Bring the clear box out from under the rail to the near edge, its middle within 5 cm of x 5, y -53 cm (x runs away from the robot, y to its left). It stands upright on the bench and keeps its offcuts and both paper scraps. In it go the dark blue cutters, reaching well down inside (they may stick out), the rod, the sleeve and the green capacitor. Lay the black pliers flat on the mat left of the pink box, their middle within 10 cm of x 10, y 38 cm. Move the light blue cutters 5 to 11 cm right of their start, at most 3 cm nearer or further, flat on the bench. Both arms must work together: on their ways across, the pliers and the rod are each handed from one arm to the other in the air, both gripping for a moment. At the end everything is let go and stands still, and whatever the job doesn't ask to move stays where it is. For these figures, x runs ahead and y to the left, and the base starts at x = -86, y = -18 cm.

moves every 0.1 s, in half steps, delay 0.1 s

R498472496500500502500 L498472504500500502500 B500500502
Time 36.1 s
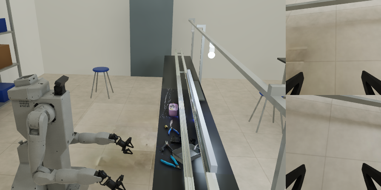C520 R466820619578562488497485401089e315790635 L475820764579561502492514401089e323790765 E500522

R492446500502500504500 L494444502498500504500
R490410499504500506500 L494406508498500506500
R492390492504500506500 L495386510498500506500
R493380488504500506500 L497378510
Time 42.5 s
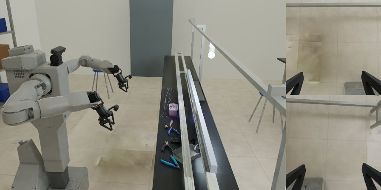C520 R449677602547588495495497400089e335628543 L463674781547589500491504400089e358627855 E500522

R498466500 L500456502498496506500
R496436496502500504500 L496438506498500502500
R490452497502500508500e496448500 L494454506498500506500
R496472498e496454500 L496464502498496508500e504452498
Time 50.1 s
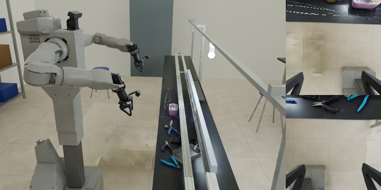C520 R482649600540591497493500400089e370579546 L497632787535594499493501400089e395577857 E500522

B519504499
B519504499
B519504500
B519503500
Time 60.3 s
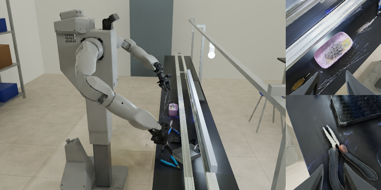C520 R532706603530580552587500451031e430598554 L551667755540579453423501436040e459590856 E500557

R500514500
R502514500
R500514500
R498514500
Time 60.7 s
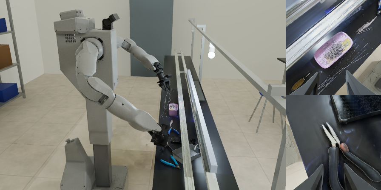C520 R532708603530580552587500451031e431599554 L551667755540579453423501436040e459590856 E500557

R500512500
R500514500
R500514500
R500514500
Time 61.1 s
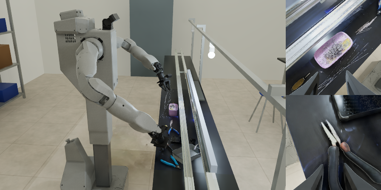C520 R532711603530580552587500451031e432600555 L551667755540579453423501436040e459590856 E500557

R498512500
R500500500
R500500500500500500500
hold
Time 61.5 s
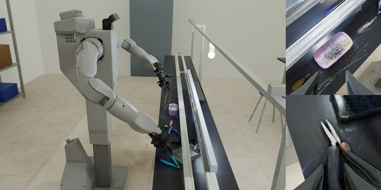C520 R532711603530579553587500452031e432601555 L551667755540579453423501436040e459590856 E500557

hold
R498500498
R498498498498502500500
R498498500498502500469
R500498496498502500469
R500500494498502500483
R500500496500502500484
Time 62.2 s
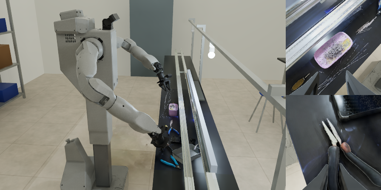C520 R532711603530580553587499451017e432601555 L551667755540579453423501436040e459590856 E500557

R500498498500500500484
R500500498500500500484
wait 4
R500478500 L496502480498506500500
R500458500 L493506460496512500500
R503444508 L492508444496514498500
R507434513 L491508442496514498500
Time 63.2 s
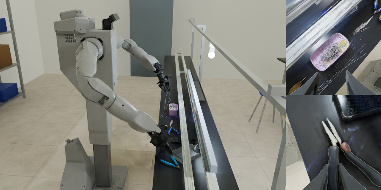C520 R530709604529580552587500451017e431599554 L550668751538578450420501440040e460591855 E500557

R515442535 L491506442496516498500
R516456555500498498490 L494508444496516498500
R511472567 L494506444496514498500e522528478
R512478577502494498490 L493506442494514498500e520530478
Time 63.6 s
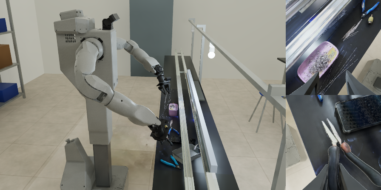C520 R531701610529581550587500450017e430597553 L549670739533576444414500450040e466595851 E500557

R514478579504494498490 L487512443494514498500
R516476577e517522511 L484518445496514500500
R516476575502496498490e517522513 L490508445496516498500
R510482575 L493504442496516498500
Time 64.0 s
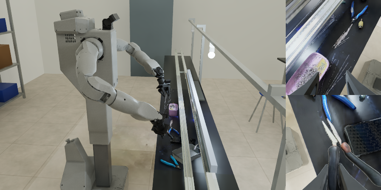C520 R536695624530580552588498452017e433599555 L546672728527574439409499459040e471600846 E500557

R498494576500494502490 L496506444496514498500
R504486578 L493506442494514498500
R508482578 L493504442494516496500
R510480577502496500490 L494504444496514496500
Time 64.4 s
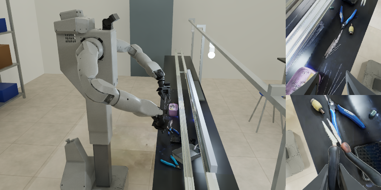C520 R534696636527581552589500454017e437603557 L545674719522572434406499467040e475603842 E500557

R514476575 L496504444496514498500e522528468
R516474577502496498490 L493502442496516498500e521530466
R514474579502494498490e526530522 L493506442496514498500
R512476577502494498490e526530524 L486514445496514500500
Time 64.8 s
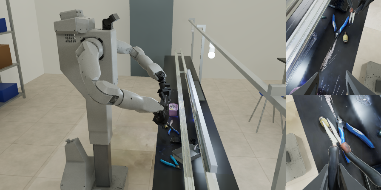C520 R536694649526581552589500455017e442606560 L545674709517570431403501477040e480607836 E500557

R506486552 L491508463496508500500
R495498544 L498502472496506498500
R503492540 L496500476498506498500
R505488542 L500502478498506498500
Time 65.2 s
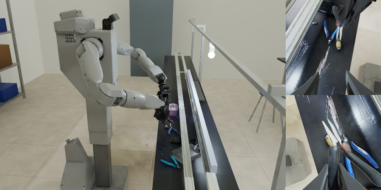C520 R537691660526581553590499457017e446611564 L542676702512568428401500483040e483610832 E500557

R505486532 L499500482
R505486534 L496498480498504500500
R506488526 L499498484500504500500
R508488521502498500490 L501500488500504498500
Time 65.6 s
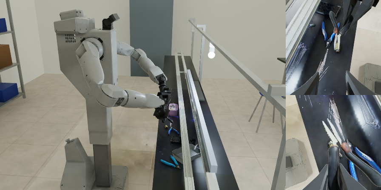C520 R537691665526581553590499457017e448612566 L542677698510568427401500486040e485611830 E500557

R506488522 L499498488
R508488519 L501496490498502500500
R507488517 L501498488498504500500
R507488517 L501498488
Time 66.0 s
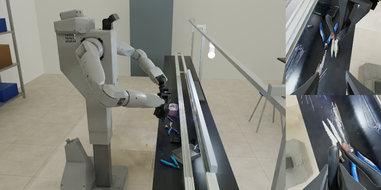C520 R537691668525581553591500458017e449613567 L541678697509568427401500488040e485612828 E500557

R507486515 L501496488e499510492
R507486511 L501496492e498508496
R507488508 L502496496
R506488506
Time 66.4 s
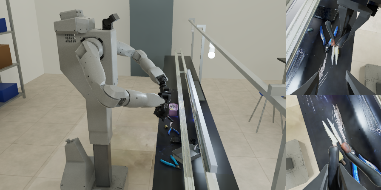C520 R537691669525581553591500458017e450614567 L542677695509567426401501489040e486613827 E500557

R508488503
R506490504
R502494502
hold
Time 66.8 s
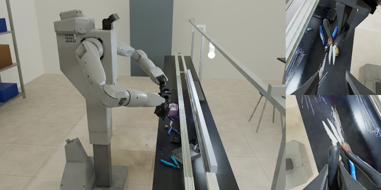C520 R538689670525581554591499458017e451614568 L542677695508567426401501489040e486613826 E500557

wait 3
L502512478496504498500
L505524458492508499500
L502532446490510499500
L496528450492510501500
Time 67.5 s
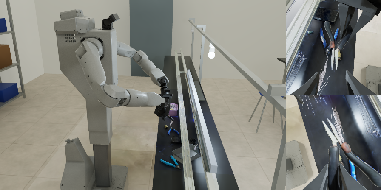C520 R538689670525581554591500458017e451614568 L544680691507565424400501492040e488615824 E500557

L499522462494506500500
L502512476
L501512482
L499512484498502498500
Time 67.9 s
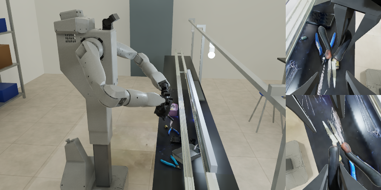C520 R538689670525581554591500458017e451614568 L543684684504562422400500495040e490619817 E500557

L499512486
L499512486
L497510488
L499510488
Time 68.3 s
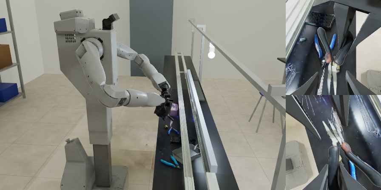C520 R538689670525581554591500458017e451614568 L544686681504562421400501496040e491620815 E500557

L499512490
L499510492e495514490
L498506496e494512494
L496504498
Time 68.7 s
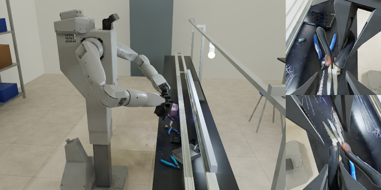C520 R538689670525581554591500458017e451614568 L544688680504561421400501496040e491622814 E500557

L498500500500502500460
L498500500500502500460
L498498498500500500475
L500498498500500500485
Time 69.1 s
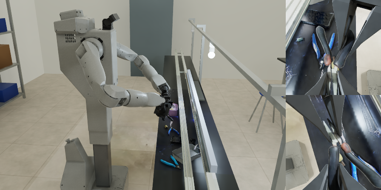C520 R538690670524581554591500458017e451614568 L543689680503562421400501497016e490623814 E500557

L502498498500498500485
L502498498500498500485
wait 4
R502498500500500500514
R502498500500500500514
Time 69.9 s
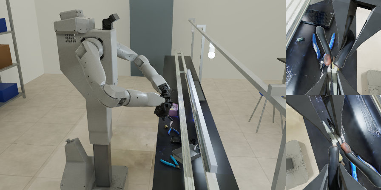C520 R538690670525581553591500458017e451614568 L543689680503562422400501496016e490623813 E500557

R500498500500498500512
R496502502 L496496500
L498496500
hold
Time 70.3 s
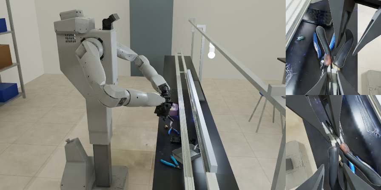C520 R538689670525581554591500458029e451614568 L543689680504562422400501495015e490623813 E500557

hold
R491492485 L514500525
R482484469 L526504546
R479482458 L531506566
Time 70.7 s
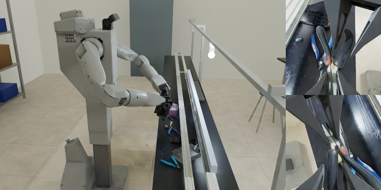C520 R537687670524580555591500460029e449612566 L543689681501561421400500498015e490622815 E500557

R479486441 L541510581
R483488443498504500500 L531506582
R483490443498506500500 L522504578502494500490
R486494447500514500500 L514502577500492500490e463494545
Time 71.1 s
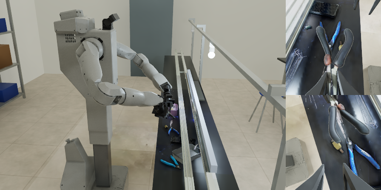C520 R534686661525580554591500458029e444608562 L549691695503562421400500496015e487619821 E500557

R492498444500522500500 L508500578500492500490e460494547
R491508441498524502500 L500504578500492500490
R489512443498524504500 L488514581502494502490
R496512444500524502500 L492510579502494502490
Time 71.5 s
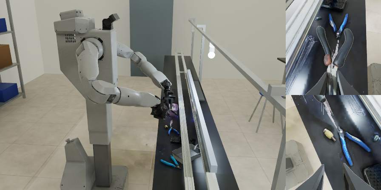C520 R533685650534580549583499444029e436604558 L551690711509561422400502490015e480617830 E500557

R498510444500524502500 L496504579502494502490
R497514440498524502500 L498500578500492502490
R497514442498524502500e465496491 L498500578500492500490
R498514444498524502500e465498493 L500500578500492500490e457488538
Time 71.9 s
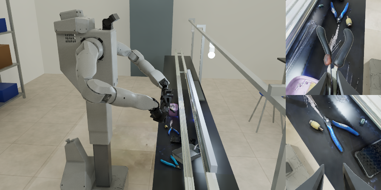C520 R534686641540580544574499433029e431603556 L550691723511562422401501487015e474614837 E500557

R491520442500526504500 L498502578500492502490e459488535
R487522443500526506500 L492508579500494502490
R491518442498528504500 L488514579502494502490
R497514442498528502500 L496506579500492502490
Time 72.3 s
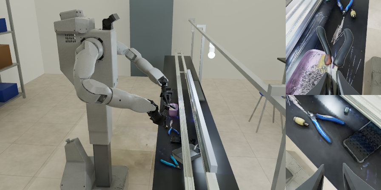C520 R534688631546581536561501421029e426602554 L551691738515562423401502483015e468611843 E500557

R501510442500526502500 L498504580500492502490
R497512442498526502500 L500502580500492502490
R499514440498526502500 L502502582502492500490
R497514442498526502500 L502502580502492500490
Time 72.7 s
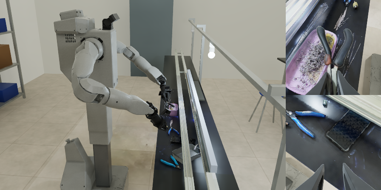C520 R535690620553581526543501410029e423600553 L550691753518562423402501478015e461607849 E500557

R499514440498526502500 L502504580500492500490e466488521
R497512442498526502500 L506504580500490502490e467492519
R499512440500524502500 L504510580500490502490
R499512442500524502500 L500518580502492504490
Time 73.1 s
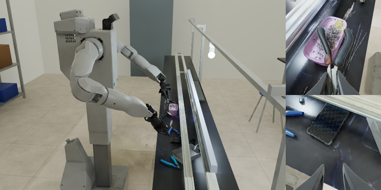C520 R535692611555581518529501404029e421599553 L552691766522561424404502474015e456605852 E500557

R499512438498524500500 L508514578500492502490
R499512442498524500500 L516512575500492500490
R497512442498524502500 L522512575500492500490
R499512440498524502505 L524510572502492502490
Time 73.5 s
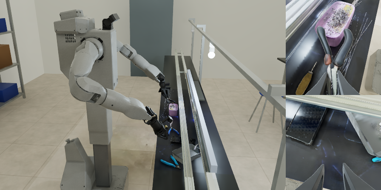C520 R536694601557582508513501401029e420598552 L554694780524561425405501470015e454603854 E500557

R499510442498522502505 L526510572500492500490
R499510440498522502500 L526510570500492500490
R499510440500522502500e488506501 L528512572500492500490
R499512440500524500500e490508501 L526514570500492500490
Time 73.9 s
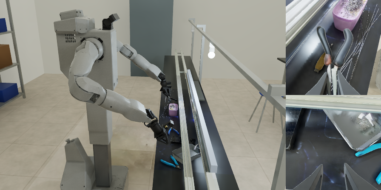C520 R537695589557582498496501400033e419598552 L559696797528562427406501465015e454603853 E500557

R493520440498524502500 L527514566500492500490
R485526443498522506500 L527514562500494502490
R492518446500522504500 L527512562500494500490e509524485
R500512444500522502500 L529514564500492500490e509528483
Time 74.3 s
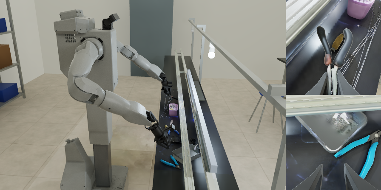C520 R537697578556582489481500402033e418599552 L563698809531563428408501461015e456605852 E500557

R500512444498522502500 L525520564498492500490
R500510448498522500500 L513538559500494504490
R501510458500520500500 L520530545500494502490
R497512468500514502500 L516520529
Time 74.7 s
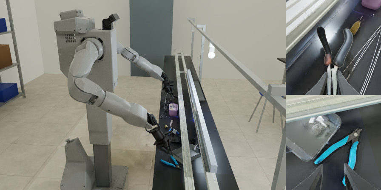C520 R537699567553582480465499406033e418600552 L568703823534563430410501457015e459611848 E500557

R498510470500512502500 L516518519498496500490
R500506474500512500500 L517516513
R500506476500512500500 L515516511
R499504486500508502500 L508510503
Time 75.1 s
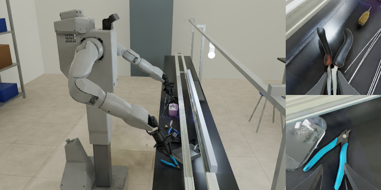C520 R538700562551583476459499409033e419600553 L570707826535563430410500456015e461614845 E500557

R497506488500506502500 L508508499
R497504486500506500500 L508508499
R499504482500508500500 L508510499
R497504484500506502500 L506508498
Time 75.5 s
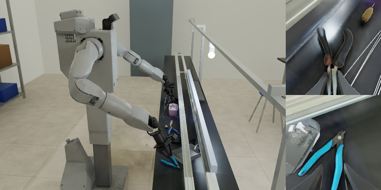C520 R538700560550583474455499411033e419601553 L571709827535563430411500455015e463616843 E500557

R499504486500506502500 L506508498
R499504486500506500500 L506510498
R499504490 L504508498500498500520
R498502496 L504506496500498500520
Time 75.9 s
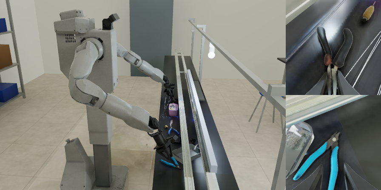C520 R538701557549583472451499413033e419601553 L572710827535562430410501456016e465618841 E500557

L502504498500498502517
hold
hold
hold
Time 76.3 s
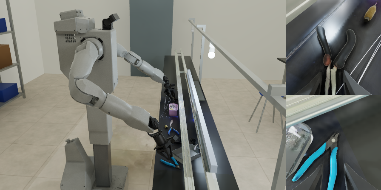C520 R538701557549583472451499413033e419601553 L572711826535562430410501455033e465618841 E500557

hold
hold
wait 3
R502516498
R504528500
